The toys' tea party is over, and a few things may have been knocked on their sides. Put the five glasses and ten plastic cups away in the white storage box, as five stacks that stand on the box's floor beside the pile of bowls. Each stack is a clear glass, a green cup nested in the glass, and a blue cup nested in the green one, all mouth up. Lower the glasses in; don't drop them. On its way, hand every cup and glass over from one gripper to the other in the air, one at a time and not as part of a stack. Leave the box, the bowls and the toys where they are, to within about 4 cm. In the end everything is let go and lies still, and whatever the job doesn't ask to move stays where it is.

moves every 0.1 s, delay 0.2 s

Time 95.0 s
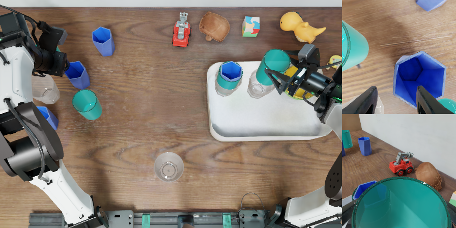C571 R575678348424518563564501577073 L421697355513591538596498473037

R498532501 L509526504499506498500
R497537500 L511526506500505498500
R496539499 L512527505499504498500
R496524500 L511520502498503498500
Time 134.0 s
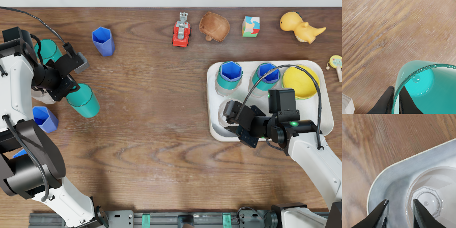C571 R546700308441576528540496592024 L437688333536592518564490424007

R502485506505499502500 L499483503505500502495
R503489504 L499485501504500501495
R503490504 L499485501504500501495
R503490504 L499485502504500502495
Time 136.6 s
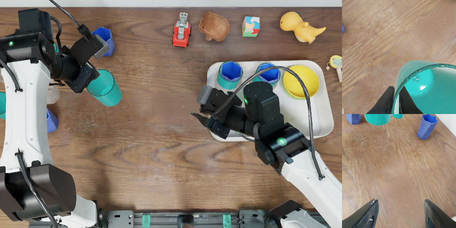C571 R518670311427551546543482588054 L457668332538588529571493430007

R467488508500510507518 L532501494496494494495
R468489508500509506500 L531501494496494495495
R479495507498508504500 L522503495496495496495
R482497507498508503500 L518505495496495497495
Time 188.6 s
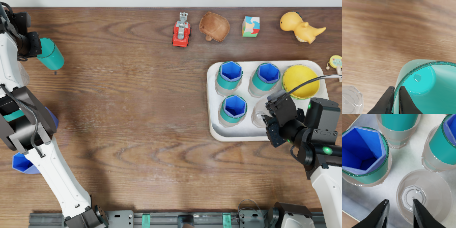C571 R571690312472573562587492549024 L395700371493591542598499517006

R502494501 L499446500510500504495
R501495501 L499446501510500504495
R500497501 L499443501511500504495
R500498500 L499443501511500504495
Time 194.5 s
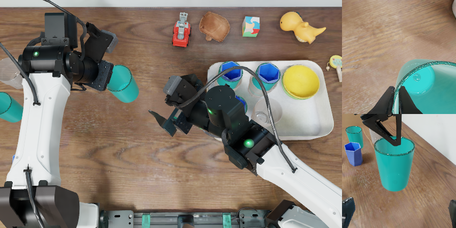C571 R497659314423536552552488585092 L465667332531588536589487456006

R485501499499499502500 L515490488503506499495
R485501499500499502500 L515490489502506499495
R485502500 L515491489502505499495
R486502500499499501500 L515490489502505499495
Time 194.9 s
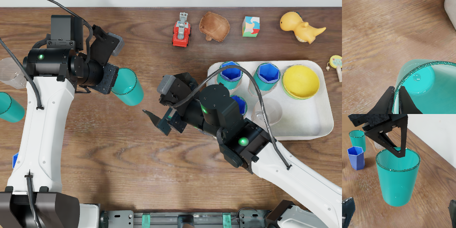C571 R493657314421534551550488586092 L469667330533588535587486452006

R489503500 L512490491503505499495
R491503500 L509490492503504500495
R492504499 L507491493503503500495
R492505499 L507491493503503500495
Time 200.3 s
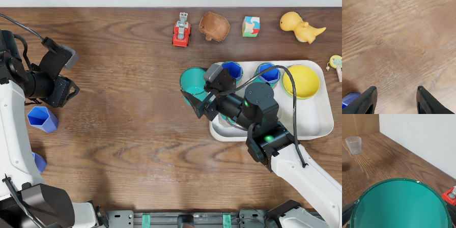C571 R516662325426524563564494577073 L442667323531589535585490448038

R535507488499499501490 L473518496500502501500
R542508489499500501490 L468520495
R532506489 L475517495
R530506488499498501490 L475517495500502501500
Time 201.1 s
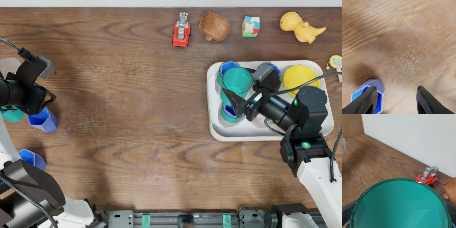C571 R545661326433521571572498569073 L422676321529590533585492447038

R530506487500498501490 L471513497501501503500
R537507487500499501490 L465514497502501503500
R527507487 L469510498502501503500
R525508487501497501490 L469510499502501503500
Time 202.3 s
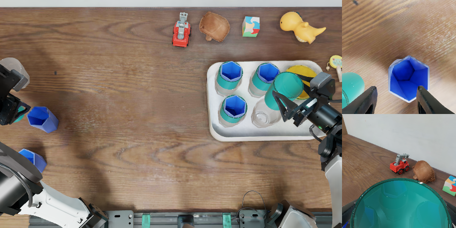C571 R576666325439519577578500562073 L401690319528590532583494445038

R498519491499497501490 L493509500
R497518491499497501490 L495509500
R497518491499498501490 L498511498
R497517492 L500513497498499500500
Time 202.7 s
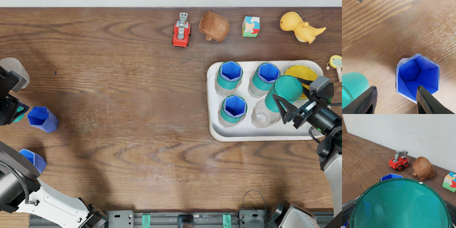C571 R577670324439519577578501563073 L398692320526590534583496445038

R497517491499498502490 L502515496
R497517492498498502490 L502514496
R497514491498498502490 L502512496497499499500
R497511491498498502490 L501510496497499499500
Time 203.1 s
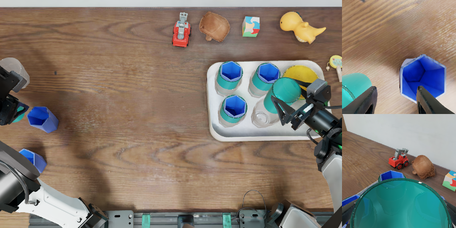C571 R577673324438518577578499563073 L398693320525590535583498445038

R497508492499498502490 L501509496
R497508492 L501509496
R497509491498498502490 L501508496
R497509491498498502490 L501508496
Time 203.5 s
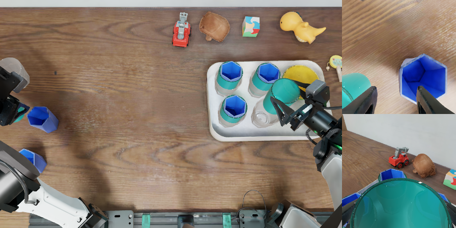C571 R577674324438518577578499563073 L398694320526590534583497445038

R497506493 L501507497
R498503495 L501505498
R499501497 L500502499
hold
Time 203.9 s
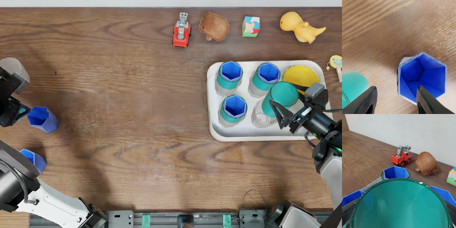C571 R576676323437518576577502564073 L398695320526591533583496445038

hold
hold
hold
R500514501 L501510500
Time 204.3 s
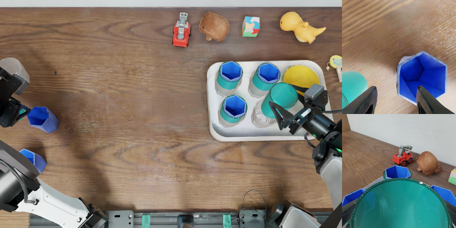C571 R576676322437518575577502564073 L398696319526591532584496445038

R499529502 L502520500
R499530502 L504519499
R498535501496500502490 L505518500
R498535502 L505517504
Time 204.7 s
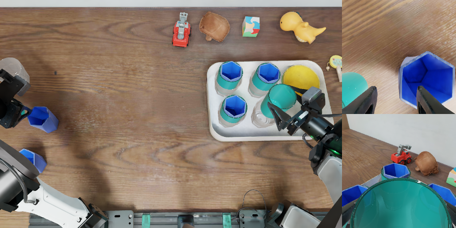C571 R576681322437517576577499564073 L398700319525591533584496446038

R497540501 L506518505
R497541499496500502490 L508519505
R498526500497500502490 L506512503
R498514501497500502490 L504505501
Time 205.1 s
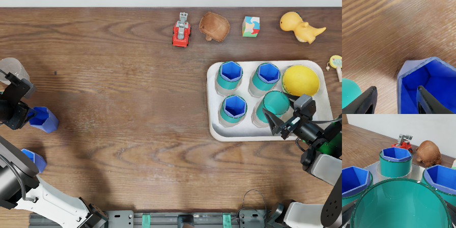C571 R576692322437517576577498564073 L399706321525591533584497445038

R498504501
R498502502
R498502502 L500499501500500500463
R498502502 L500499500500500500463
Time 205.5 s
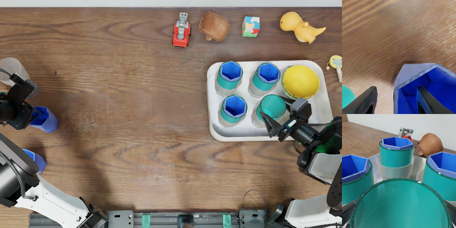C571 R576696322437518575577500564073 L400708321526591532584495446038

R499502501499500501516 L499499500501500500485
R499502501499500501516 L500499500500500500495
R499501501499500500511 L500499500500500500495
R499502501 L499498500500500500495
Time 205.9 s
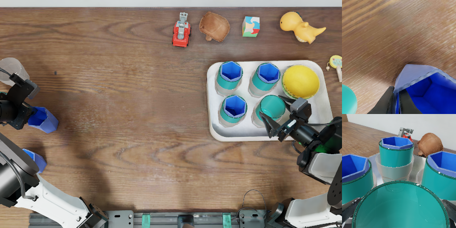C571 R576697322437518575577501564082 L400708321526591532584496446006

R505491496 L498490499
R511480491 L497483499
R514464490506500497500 L495468501
R517453492511500494500 L491455505504500503495
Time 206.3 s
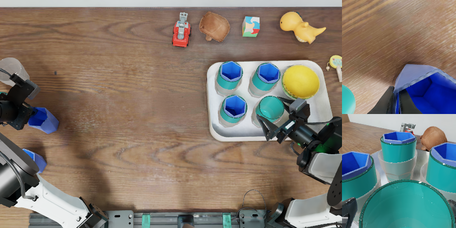C571 R576698320436521574577510564087 L401708320527591531584494446006

R515455491510499494500 L490443506505500504495
R514455490510498494500 L491434507506500505495
R510465495511497493500 L491439507507500506495
R506475499512497492500 L491449506507500507495
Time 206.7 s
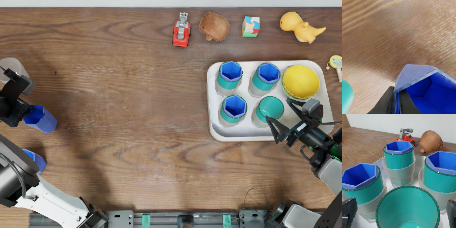C571 R579689316437521575578513562087 L402699320530591527583488446006

R504485500510498494500 L494460504506500505495
R504488500507499496500 L495466503505500505495
R504488500506499497500 L495469502505500505495
R504489500506500497500 L495471501505500505495
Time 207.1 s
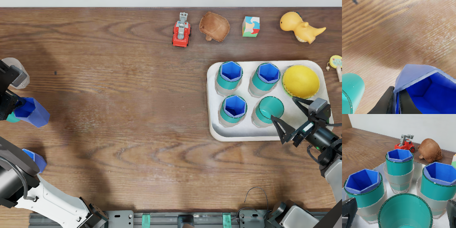C571 R581684316436520575577507564087 L400688321529591529584490446006

R503490500505500497500 L495472501505500504495
R502493500503500498500 L495472501505500504495
R501497501 L495473502505500505495
L496477502505500504495
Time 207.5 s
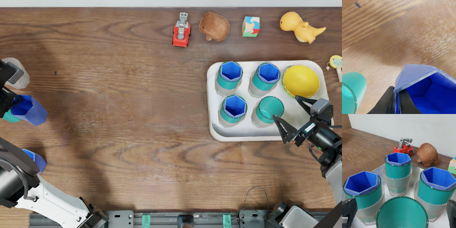C571 R581682315437518575577502564087 L400684321529591529584491446006

L496480501504500504495
L496481501504500504495
L496483501504500504495
L496484500504500504495
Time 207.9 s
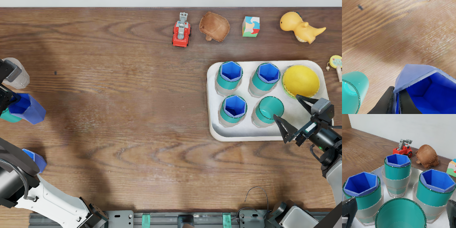C571 R582681316437518575577501564087 L400682321528591530584492446006

L496484500504500504495
L497485500504500503495
L498487500503500503495
L499491499502500502495
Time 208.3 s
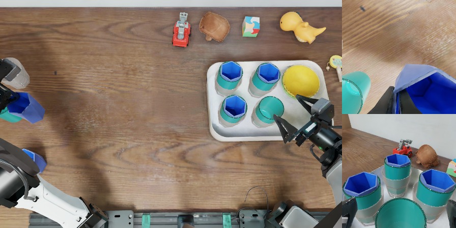C571 R582681316437518575577501564087 L400681322527591531584493446006

L499496499
hold
hold
hold
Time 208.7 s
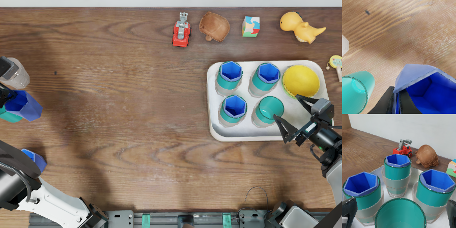C571 R582681316437518575577501564087 L400678322525591533584496446006

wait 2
R485498500500498500500 L513498502501502500495
R471495500500496499500 L526496503501504500495
R458495497498495501500 L537495503501505499496
R466501495496497502500 L534498505501505499496
R467503496495498503500 L535501504500504498496
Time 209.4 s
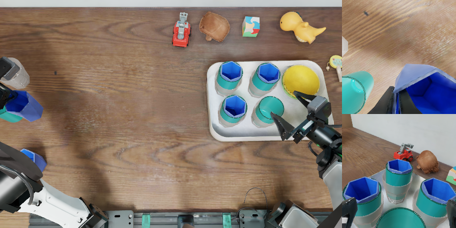C571 R577678317435516574574494567087 L402676321525591533583498444006

R465503496495498502500 L537503503500503497495
R458501496496497502500 L544501503500504497496
R472503497496500502500 L534501503500502497496
R473504498495501502500 L533501503500502497496
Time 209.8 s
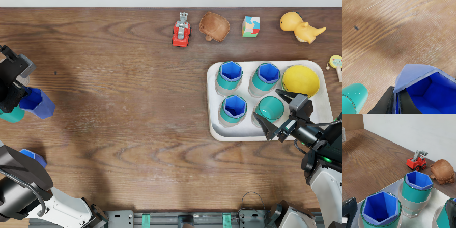C571 R564675316430516569569493572087 L412674322526591534579500439006

R469504498495500501500 L536502503499502496496
R461500497497498500500 L544502503499504496496
R475503498 L533502502499502496496
R476501500498501500500 L533502501500502497496
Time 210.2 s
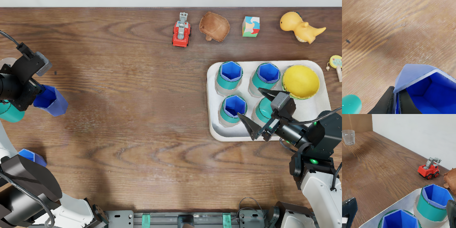C571 R552673315426516565565493576087 L422672324527590534576502435006

R470499500499500499500 L535503502499502497496
R462496499500499499500 L544502502499504497496
R475495502 L532503501499502497496
R476492505501502499500 L531503500499502497496
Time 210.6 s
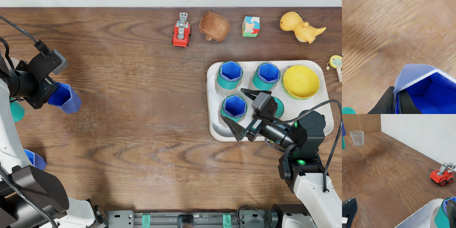C571 R541673314423517561561493579087 L433670325529589534573503431006

R471491505501500499500 L534504501498502497496
R462490504501498499500 L542503501498503497496
R475495505 L531504500498502498496
R475495505500501499500 L529504499498501498496
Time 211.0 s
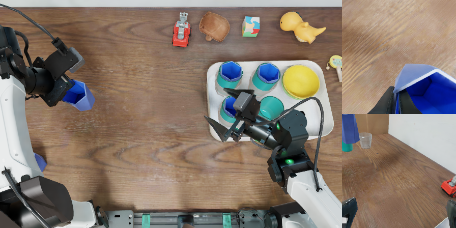C571 R530670313420516557557490582087 L443668326531588535569504428006

R469494505501500499500 L532505500498501499496
R460491503501498499500 L540504501498503499496
R473495504 L530505499498501499496
R474495504501501499500 L528505499498501499496
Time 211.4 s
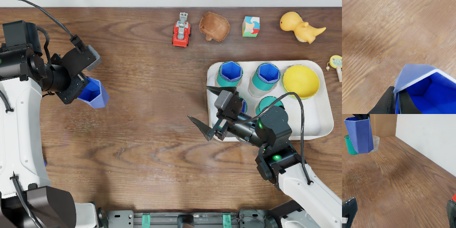C571 R519667313417516554552489584087 L453666327533588535565505424006

R469495504501500498500 L531505500498501499496
R462493503501498498500 L536505500498502499496
R472495504 L528505500497501499496
R477498503500500498500 L523505499497500499496
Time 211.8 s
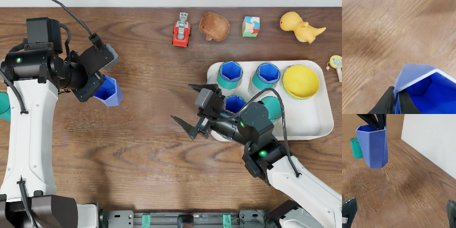C571 R508665313415516551549487586087 L463664327535587535561507421006

R479500502500500498500 L521504500498500500496
R479500501500499498500 L521503501
R482501501 L519502502500500500496
R485502501500500498500 L515501503
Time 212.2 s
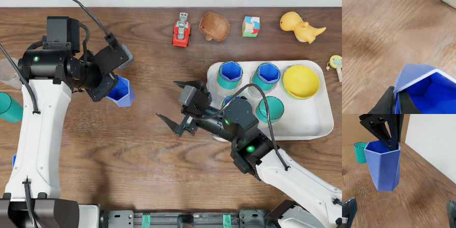C571 R500662313414516548546485587087 L470664327537587533559505420006

R487503501 L513501502500500500496
R488504501500500497500 L512501502
R489503501 L512501503
R489503501 L512500504
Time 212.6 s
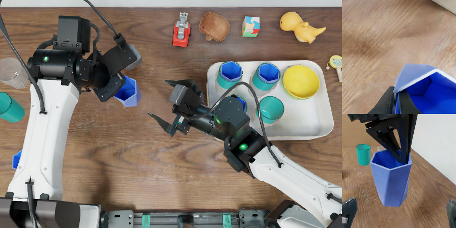C571 R495661313413516547545485588087 L474664327537587532558506419006

R489503500500499498500 L512500504500500500496
R491505501 L510500504
R494505500 L507501504
R496505499 L505503504
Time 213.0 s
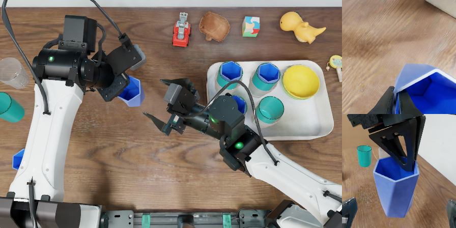C571 R492660313413516547545484588087 L476664327537587533557506418006

R496505499 L505503503
R496504499 L505504503
R496504499 L505504503
R498504500 L504504503
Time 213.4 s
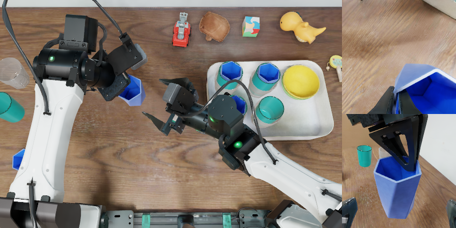C571 R492660314413516547544484588087 L477663327537587533557506418006

R499503501 L502504503
R500502501 L501504502
L501504502
L500503501
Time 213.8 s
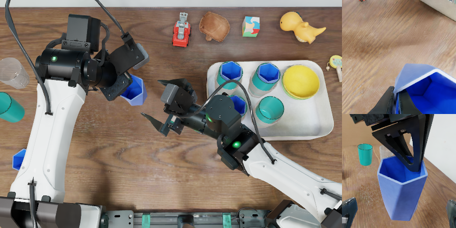C571 R491661313413517546544484588087 L478663327537587533558506419006

hold
hold
hold
R489500506500500501500
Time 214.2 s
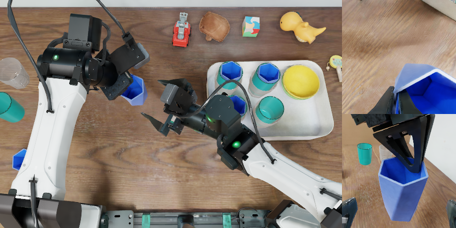C571 R491662313413518546544484588087 L478664328537587533558506419006

R479500512500499503500
R473501516500499503500
R473502516
R474501514
R474500514
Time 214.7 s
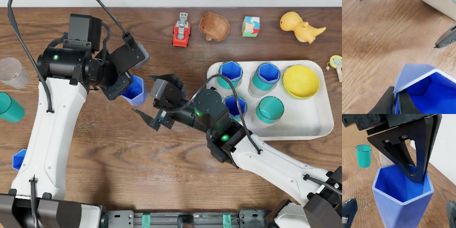C571 R484663317412517545543483589087 L478664328537587532558506419006

R484499509499501503500
R493498505499501503500
R499497502
R500497502
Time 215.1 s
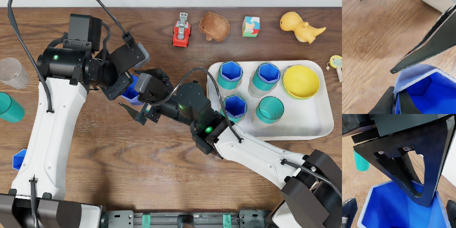C571 R477664321412517545542483589087 L478664328537587532558506419006

R500497502
R500498501
R500499501499501501463
R500499501499501501463
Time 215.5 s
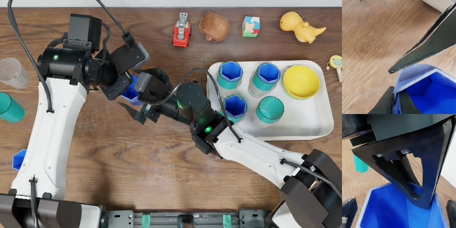C571 R476663321412516545543484589087 L478664328537587532558506419006

R500500501499500500483
R500500500499500500491
R500499500499500500491
R500499500499500500491
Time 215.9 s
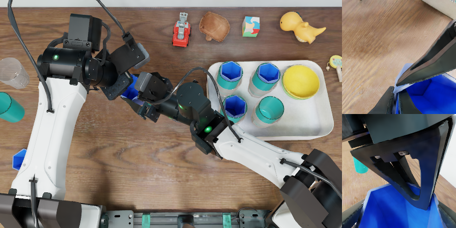C571 R477663321412515545543484589060 L478664328537587532558506419006

L500500500500500499518
L500500500500500500518
L500499499500500500513
hold
R516501501501502499490 L492490497500499499500
R531501502502504499490 L484481495500498499500
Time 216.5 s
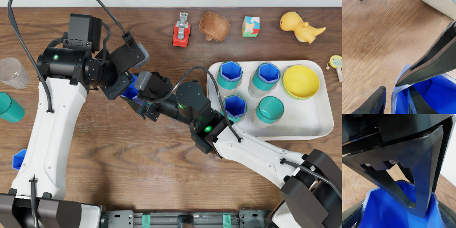C571 R476663322412515545544486589060 L478664328537587533558506419022

R538502500502504498490 L481475496501497499500
R546498500503505499490 L472482502503495499500
R548493499505505499490 L463495505502493499500
R545496496504504499490 L461501505502492498500
